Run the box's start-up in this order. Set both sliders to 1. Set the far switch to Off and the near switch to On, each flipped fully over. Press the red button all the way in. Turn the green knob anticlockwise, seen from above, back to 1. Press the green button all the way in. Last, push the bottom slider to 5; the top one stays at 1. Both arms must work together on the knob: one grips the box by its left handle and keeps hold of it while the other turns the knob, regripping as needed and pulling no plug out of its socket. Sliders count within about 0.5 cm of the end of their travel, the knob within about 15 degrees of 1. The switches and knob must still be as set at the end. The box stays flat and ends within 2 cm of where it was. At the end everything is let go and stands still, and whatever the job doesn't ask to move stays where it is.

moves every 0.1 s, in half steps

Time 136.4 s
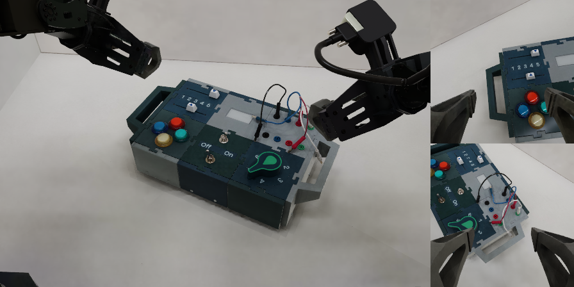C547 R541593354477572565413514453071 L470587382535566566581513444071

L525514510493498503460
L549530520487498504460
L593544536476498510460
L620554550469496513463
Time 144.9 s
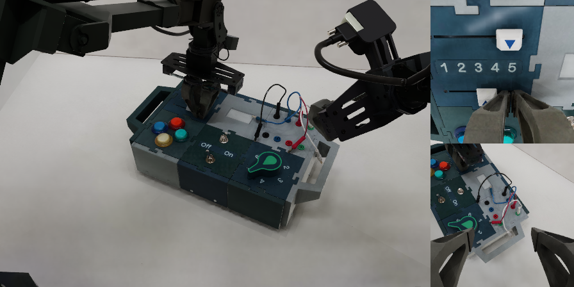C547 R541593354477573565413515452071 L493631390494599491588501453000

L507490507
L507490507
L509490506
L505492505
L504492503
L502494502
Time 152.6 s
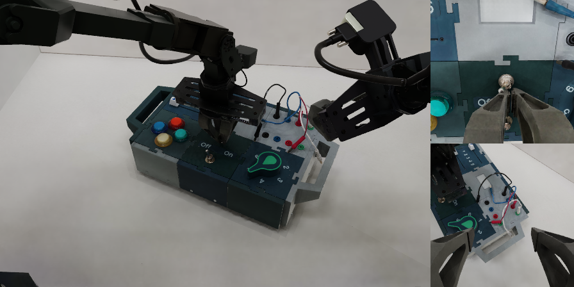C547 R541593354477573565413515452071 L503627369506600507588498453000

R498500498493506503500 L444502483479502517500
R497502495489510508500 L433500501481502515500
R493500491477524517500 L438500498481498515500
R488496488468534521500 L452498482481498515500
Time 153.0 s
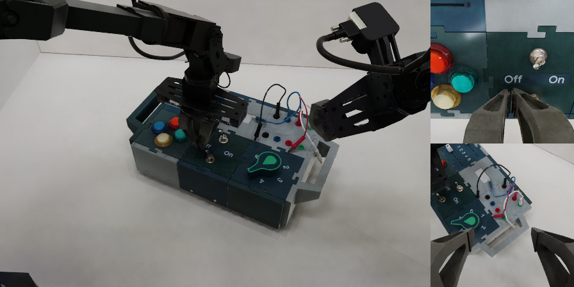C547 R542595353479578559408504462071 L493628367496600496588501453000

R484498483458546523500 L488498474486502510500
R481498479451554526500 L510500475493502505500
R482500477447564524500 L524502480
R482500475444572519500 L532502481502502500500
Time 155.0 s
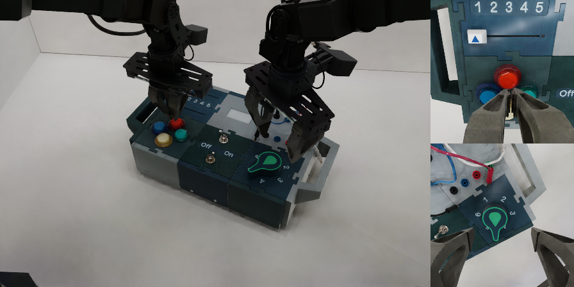C547 R524615352501600494448506585071 L481623382503600505588500453000

R486534510 L500496512
R492512501 L505496509
R496498497 L503496507
R496494497 L503496507
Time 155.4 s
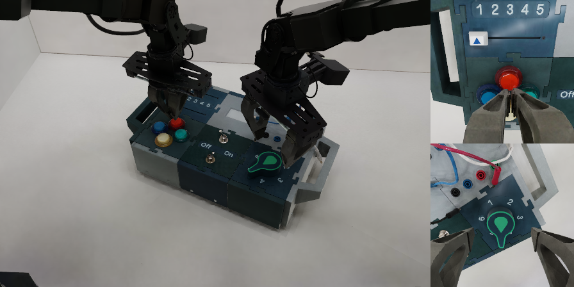C547 R523618353500600495448505585071 L482623382503600505588500453000

R497494495 L503496507
R496492497 L503496507
R496494497 L499498504
R498494498 L498500502
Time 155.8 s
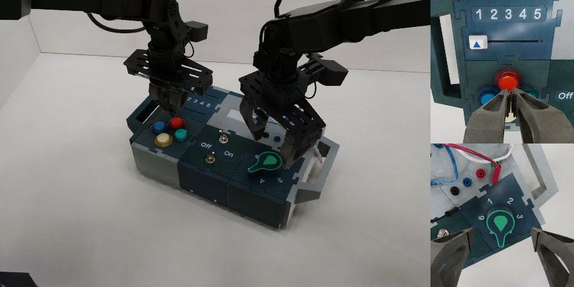C547 R523618352500600495447505585071 L482623383504600506588499452000

R500494500
R500492500
R500496500
hold
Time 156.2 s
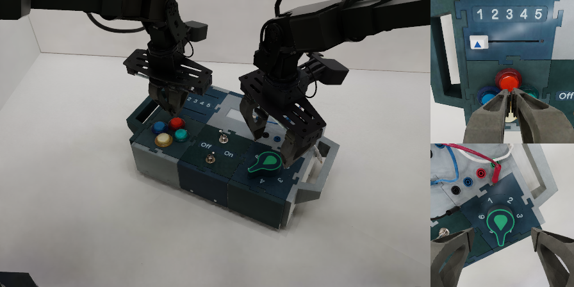C547 R523618352500600495447504585071 L482623383504600506588499453000

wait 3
L498506498
L499512496
L497514493
L496520489
L494524487
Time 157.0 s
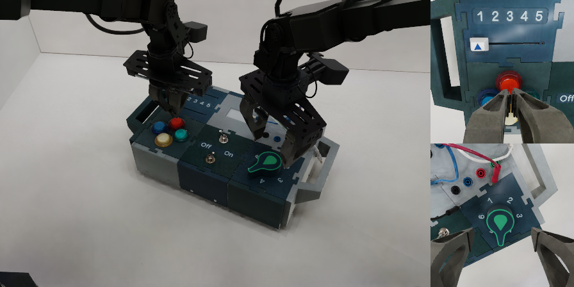C547 R523618352500600495447504585071 L482623384505600507588499453000

L494524485
L494526487
L496528489
L496528489
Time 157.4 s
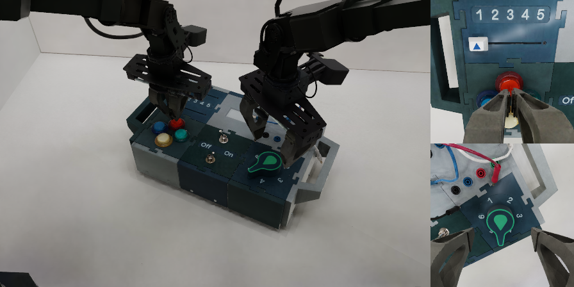C547 R523618352500600495447504585071 L482625383505600508588499453000

L496530489
L494534489
L494536487495500503500
L494536487
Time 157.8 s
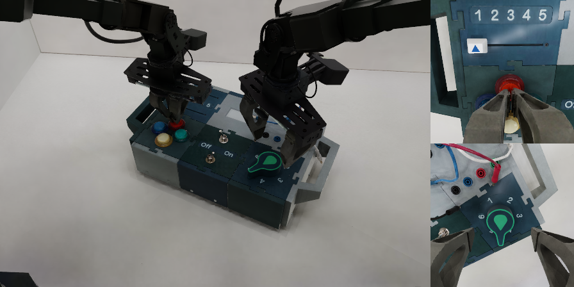C547 R523618352500600495447504585071 L482627383506599509588499453000

L496538487495500503500
L494536487493500503500
L496536487493500503500
L494538487493500503500
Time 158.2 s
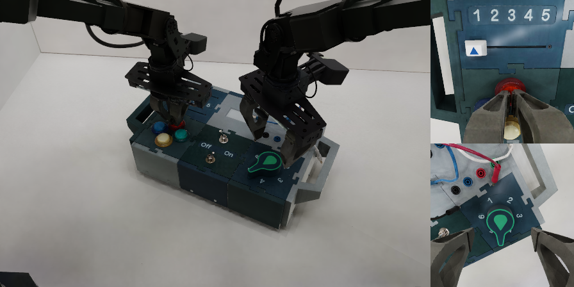C547 R523618352500600495447504585071 L482629384505599509588499452000

L500500500500500500500
L500500500
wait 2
L491478507500500500528
L484456514500500500528
L461454540502500500519
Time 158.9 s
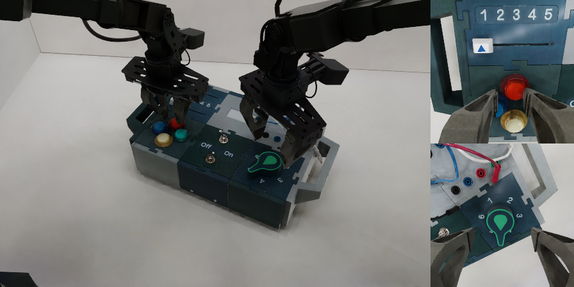C547 R523618352500600495447504585071 L480625385505600508588500452026

L443462562
L430486572504498499500
L423508573505496497500
L443538551
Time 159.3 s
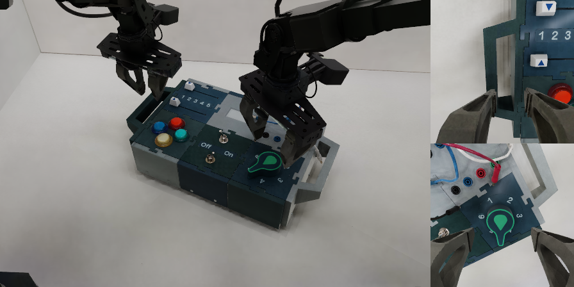C547 R523618352500600495447504585071 L468622397506599512588501452027

L464552533
L490540513
L501524504
R497506504 L504514501
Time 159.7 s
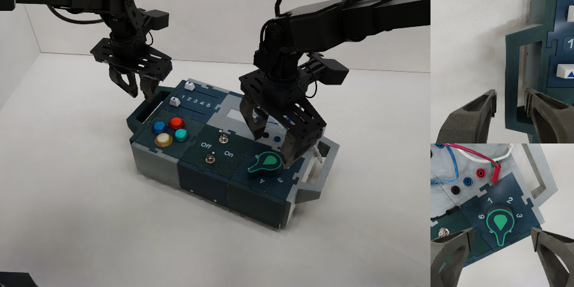C547 R523618352500600495447504585071 L464626400506599512588500453027

R497516506 L504512499
R497524504 L503522496
R500532500 L501534494
R502536498 L501542492
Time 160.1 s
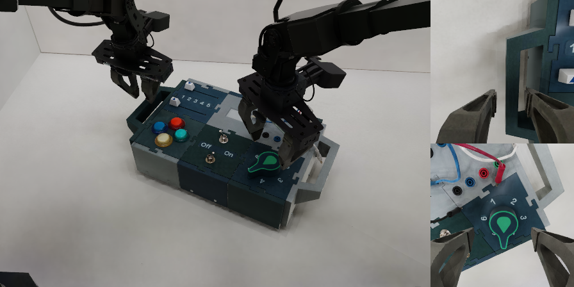C547 R522620353499600496447503585071 L465628401507599514588500453027

R503540496 L500548488
R502540498 L500542490
R500536500 L501532492
R502526498 L501524492
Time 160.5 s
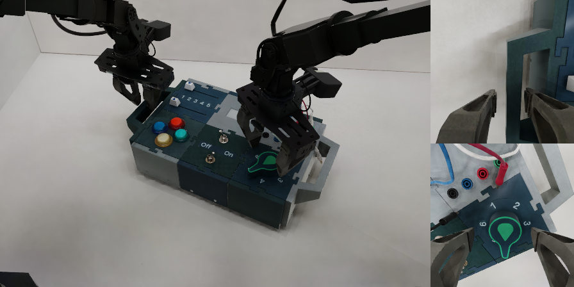C547 R522625354499600496447503585071 L465633401507599513588500453027

R503518496 L501518492
R505512497 L501512494
R505512497 L501510494
R505510497 L501510494
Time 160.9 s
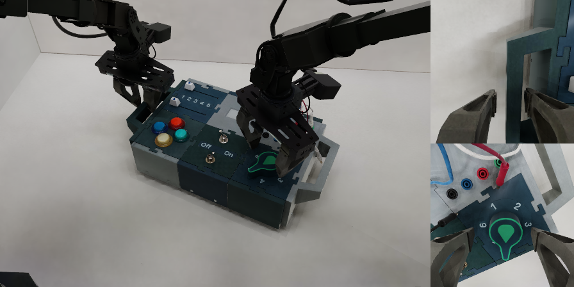C547 R522626354500600496447503585071 L465634400506599512588500453027

R505510495 L501508494
R505508497 L501506494
R502506498 L501504496
L501504496
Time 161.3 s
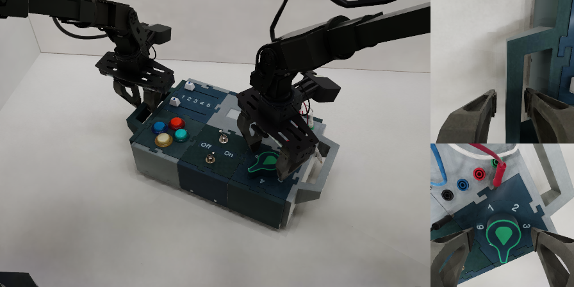C547 R522627353500600495447504585071 L465634400506599512588500453027

L501504496
L501502496
hold
hold
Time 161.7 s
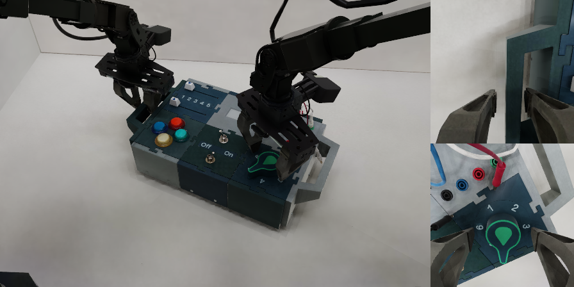C547 R522627353500600495447504585071 L464634400506599512588500453027

hold
hold
R500498500500502500460 L502500500500502500473
R500498500498500498460 L502500500502502500473
R500498502500500500471 L500498502502500500486
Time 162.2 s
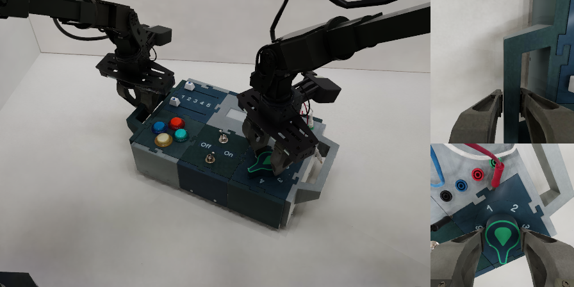C547 R522627353500600495447504585042 L465634400507599512588500453015

R500498502500500500487 L500500500500500500486
R500498502500500500487 L498500502500500500486
R500498502500500500487
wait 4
R500498500500486500490
R500498500500472500490
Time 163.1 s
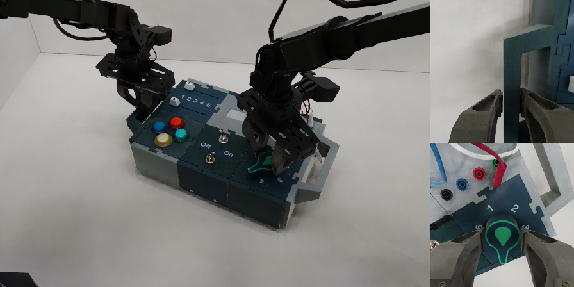C547 R522627353501600495443505582043 L465634400507599512588500453015

R500498502500444500490
R500498502500422500490
R500498502500400500490
R500500502500386500490
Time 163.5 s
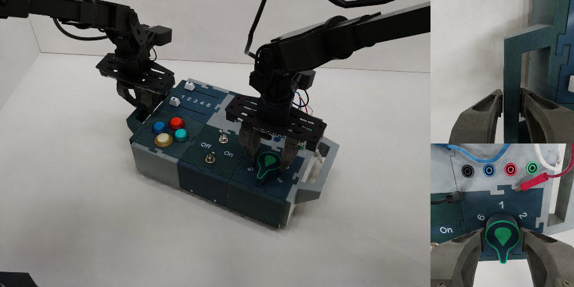C547 R522627354503600495409505540043 L465634400507599512588500452015

R500500502502382500490
R500500502502380500490
R500498502502380502490
R499498504502378502490
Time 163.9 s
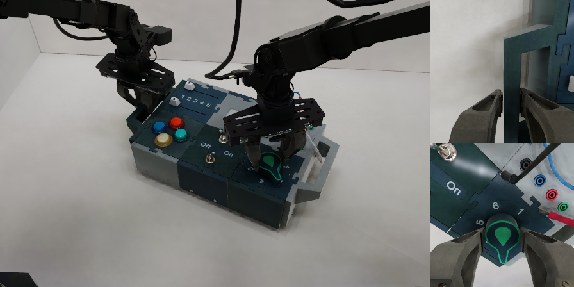C547 R521627355506600498407505462043 L465634400507599512588500452015

R499498504502380502490
R499498504502380502490
R499498506502382502490
R497498506500382502490
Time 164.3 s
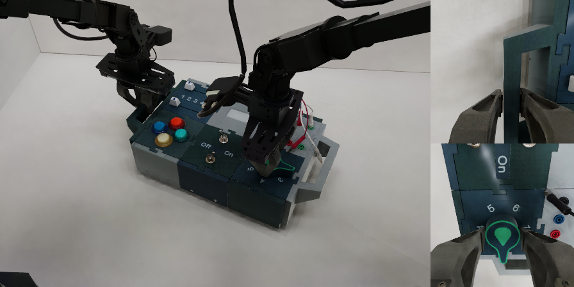C547 R520627355506600502463504407043 L465634400507599512588500452015

R497500504500382502490
R497500504500382502490
R497500504502380502490
R495500503499380504490
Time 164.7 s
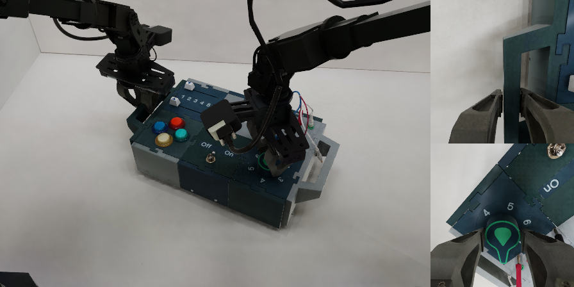C547 R519627354503600503541502409043 L465634400507599512588500452015

R495498503499392504490
R496500501499404504490
R494500501502430502490
R494498501502452502490
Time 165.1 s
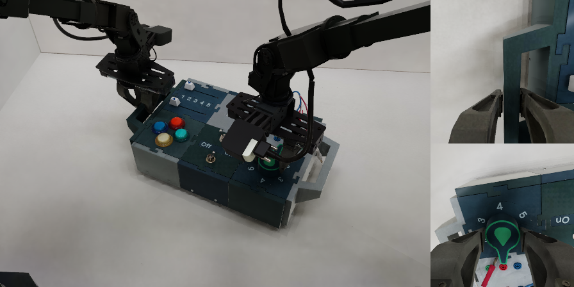C547 R519627353500600503583501445043 L465634400507599512588500452015

R494498501502476502490
R494498501502490502490
R496498501
R496498501
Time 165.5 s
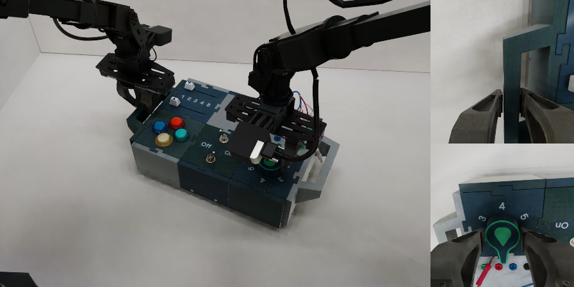C547 R519627353500600503587501451043 L465634400507599512588500452015

R494498501
R494498501
R496498501
R496498501
R496498501
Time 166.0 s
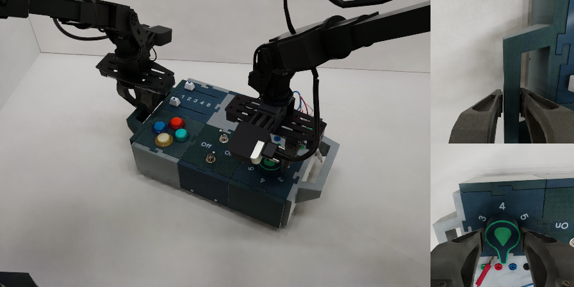C547 R519627353500600503587501451043 L465634400507599512588500452015

R496498501502500502522 L500498500502500500514
R496498501502500502522 L500498500502500500513
R496498499500500502515 L500500502500500500510
R501498496
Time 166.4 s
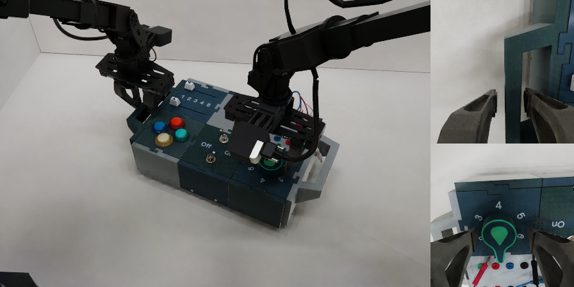C547 R518627354499600504587503451063 L464635400506599512588500452026

hold
L502496502
L502496502
R500494500 L502492502
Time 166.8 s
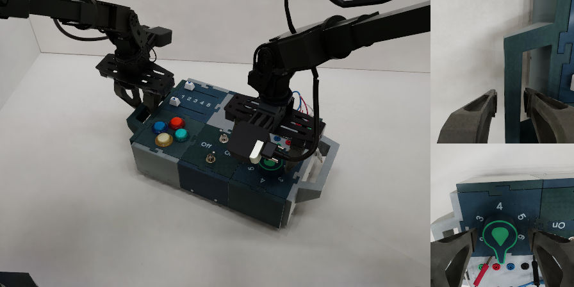C547 R518627353499600503587503451063 L464635400506599511588500452026

R500490500 L502486502
R500468502 L502460502
R500448502 L501434504
R500420502 L518416489
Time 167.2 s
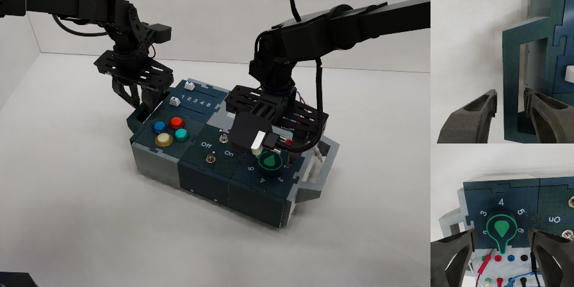C547 R518621353499600503587502451063 L464631398505599509588500452026

R502402500 L533412471507498497500
R522396500502506500500 L566438434504500499500
R543398499502512500500 L589466401500504500500
R575422500500522500500 L586488405495504503500
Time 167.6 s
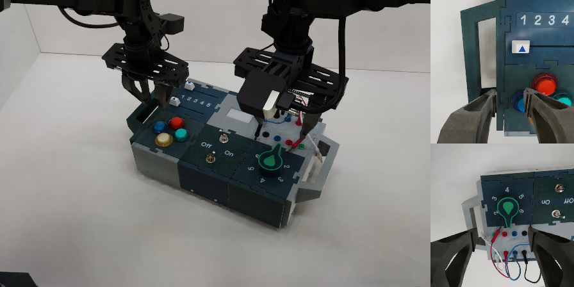C547 R523603353499600504585503448063 L475622387506599510588499453026

R597444502500528500500 L572498421493504503500
R600464498498530500500 L549510437493502503500
R594478495498530500500 L539514448495500503500
R576488492496524499500 L524506467
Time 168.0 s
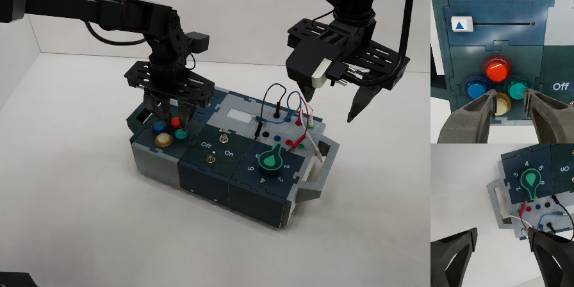C547 R539595353499600505575504434063 L484625377504600506588499453026

R562492494496520499500 L513500484
R534500493496510499500 L503496492
R515506496 L501496496
R503508496 L501496496
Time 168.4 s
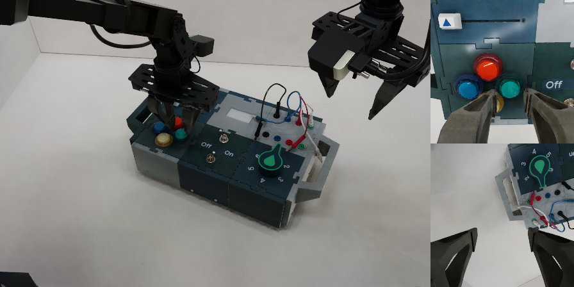C547 R545593353499600505570504429063 L485625376504600505588499453026

R503510496 L501496496
R503510496 L500494498
R502508498 L502494498
R500508498 L502496498
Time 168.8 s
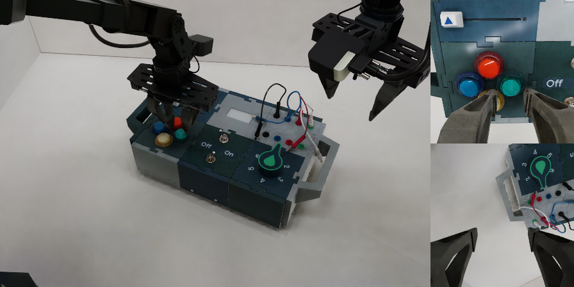C547 R545593353499600505571504429063 L484625376504600506588499453026

R500506500
R500506500
R500506500
hold
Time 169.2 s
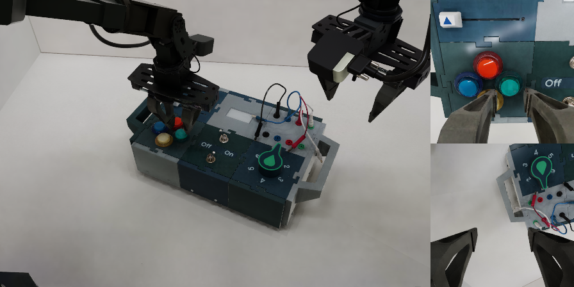C547 R545594353499600504571503429063 L485625376504600506588499453026

hold
hold
hold
L500506498500500500474
L498512498500500500474
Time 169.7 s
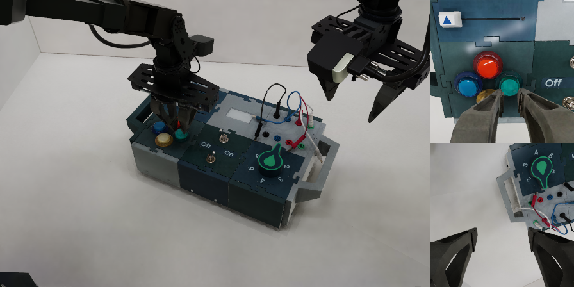C547 R545594353499600504571503429063 L485625376504600506588499453007

L498514498500500500487
L498516498
L498520498
L497522495
